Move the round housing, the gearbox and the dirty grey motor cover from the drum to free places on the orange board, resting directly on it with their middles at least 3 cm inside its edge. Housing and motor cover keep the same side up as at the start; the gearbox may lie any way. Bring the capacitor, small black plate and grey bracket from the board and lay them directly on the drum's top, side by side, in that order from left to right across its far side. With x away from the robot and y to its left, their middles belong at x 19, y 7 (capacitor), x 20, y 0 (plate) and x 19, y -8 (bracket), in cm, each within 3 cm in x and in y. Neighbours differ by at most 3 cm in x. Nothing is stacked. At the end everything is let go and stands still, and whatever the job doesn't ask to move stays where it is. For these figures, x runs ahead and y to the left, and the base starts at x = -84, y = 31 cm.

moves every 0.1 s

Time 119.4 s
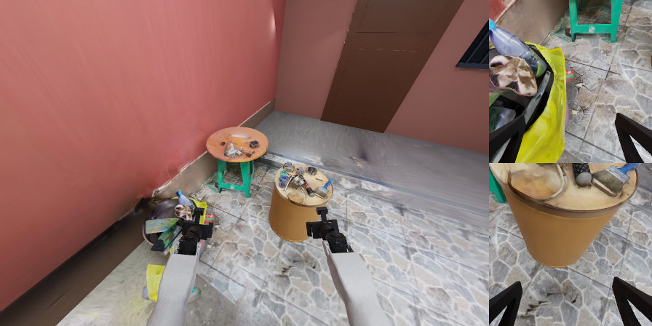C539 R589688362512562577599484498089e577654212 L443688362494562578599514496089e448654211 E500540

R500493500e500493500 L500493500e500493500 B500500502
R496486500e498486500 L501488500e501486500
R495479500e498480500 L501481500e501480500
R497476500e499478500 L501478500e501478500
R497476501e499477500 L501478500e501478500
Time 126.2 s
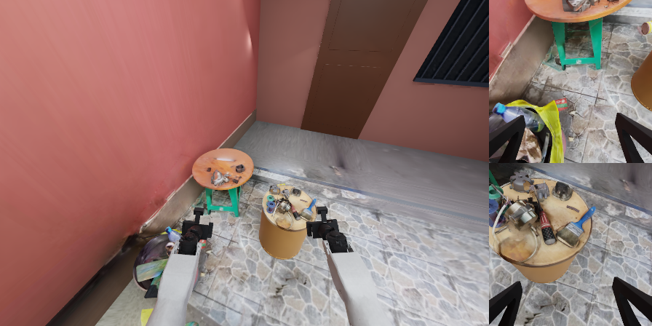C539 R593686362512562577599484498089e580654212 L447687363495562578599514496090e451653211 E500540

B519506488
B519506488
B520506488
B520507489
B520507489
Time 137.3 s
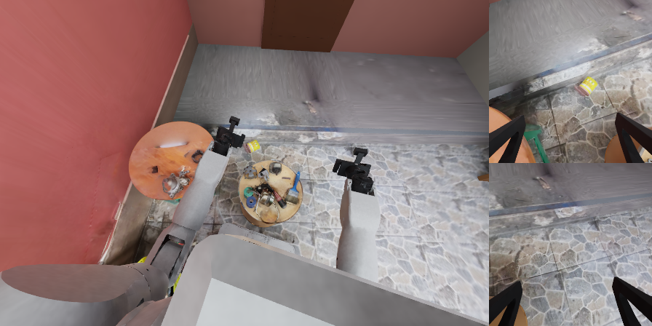C566 R623682327535562570593484467089e564650188 L485683373519563575593514465089e441649228 E518566

L503504494497504505500
L506507490495506509500
L506508488493508511500
L510510484491512513500
L510511483490514515500
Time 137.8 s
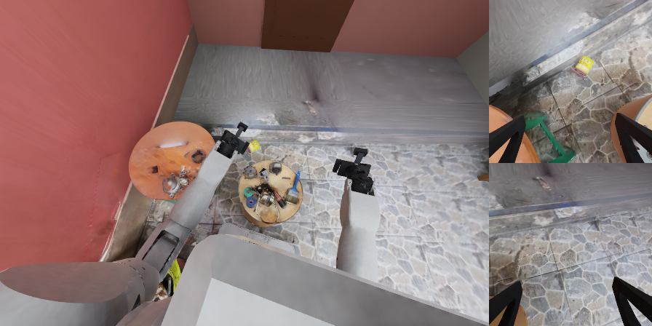C566 R623682327535562570593484467089e564650188 L490690364517575564583524449089e435648231 E518566

L508513481489516517500
L509514480488518518500
L516518474485519518500e552507490
L528527461479524519500e538503500
L526530457477528520500e514499515
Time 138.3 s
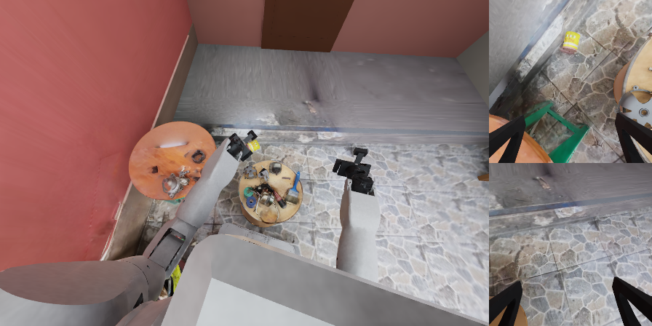C566 R623682327535562570593484467089e564650188 L495696355514587547560530426089e439649233 E518566

L522529458476530521500e495495529
L517527462477531520500e485492538
L513524468478530518500e485491541
L509522476482526514500e494492535
L507518485486521509500
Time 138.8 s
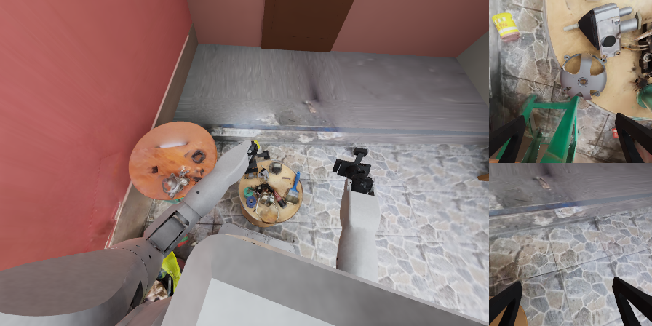C566 R623682327535562570593484467089e564650188 L504709338503599510513509401089e438647245 E518566

L506519490490514505500
L506521490492511503500e514499506
L502518495495506501500e516501497
L504515495497503500500
L504508495
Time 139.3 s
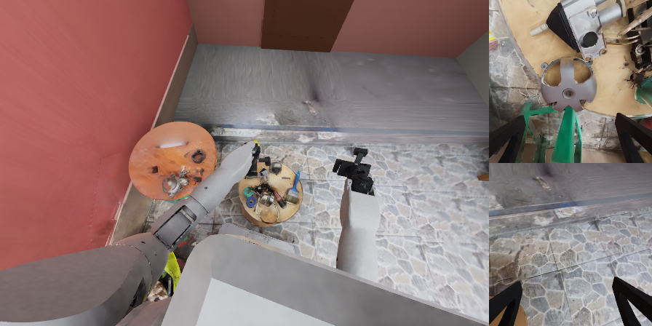C566 R623682327535562570593484467089e564650188 L506718335500600500499500400089e442647249 E518566

L501502497
hold
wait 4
L501507501
L501514503
L502521503
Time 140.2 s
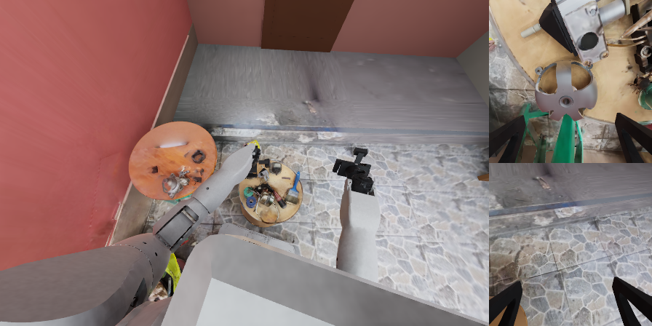C566 R623682327535562570593484467089e564650188 L505723334500600500498500400089e444647248 E518566

L503523503
L503520504e518500498
L502517502e517500498
L504513500
L503510498
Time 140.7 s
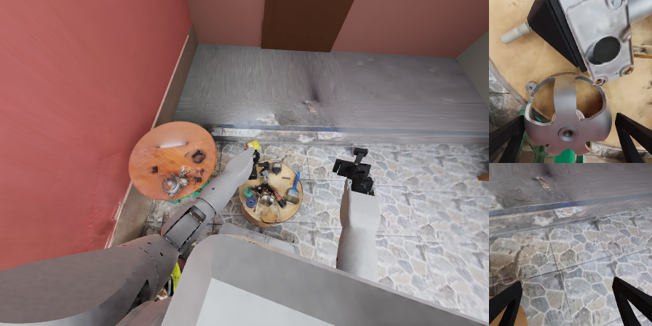C566 R623682327535562570593484467089e564650188 L506733335500600499499499400089e450648248 E518566

L502503501
L501498503
L502496503501499500460
L502496503501500500460
L502497502500500500460
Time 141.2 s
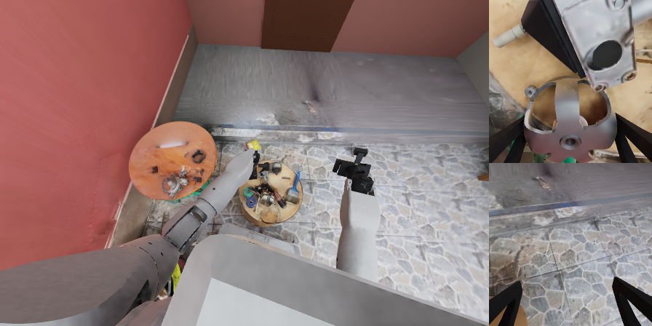C566 R623682327535562570593484467089e564650188 L506734335500600500499500400081e451648248 E518566

L501497502500500500460
L501497502500499500460
L495491503
L491485504
L488479504
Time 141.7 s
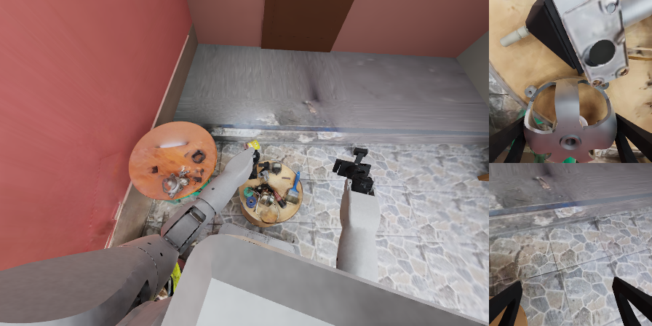C566 R623682327535562570593484467089e564650188 L505731335501600499499499400081e449648248 E518566

L484478506
L486473504
L489469504
L492472504
L493479504
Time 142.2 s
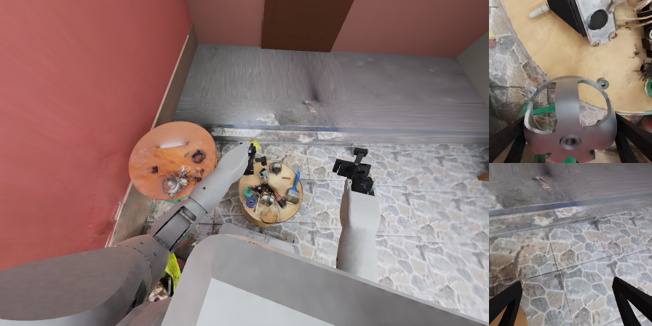C566 R623682327535562570593484467089e564650188 L501720337500600500499500400081e442647248 E518566

L495489501
L497495500
L499498500
L499497500e503499497
L499497500
